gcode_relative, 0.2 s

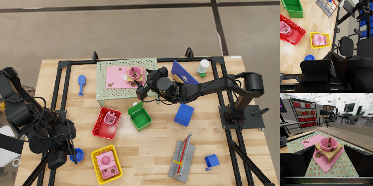R 168 -1 194, 69 67 -26, 70 -72 0, 79. L -189 267 247, -33 -50 -80, -86 -20 47, 0. Camera -308 7 1020, 43 0 -90, -2 -100 -2

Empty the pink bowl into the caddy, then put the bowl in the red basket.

T1 G91 G1 X6.6 Y6.1 Z-5.8 A-0.1 B0.0 C0.1 S79.3
